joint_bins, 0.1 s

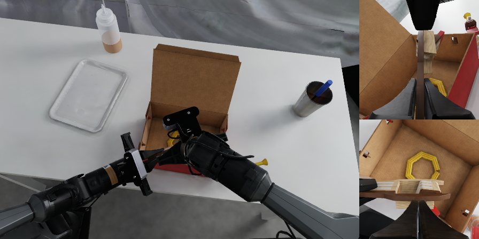R joints 51 93 -77 -15 64 37, 222 -4 208, 36 14 -92, 48 -87 6, 0. L joints -46 65 -14 12 -27 15, 208 64 160, 62 -71 -33, -77 -48 -43, 7. Camera -2 14 851, 42 2 -91, 14 -99 5

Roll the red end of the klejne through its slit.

128 127 129 128 127 128 0 129 128 128 132 129 124 0
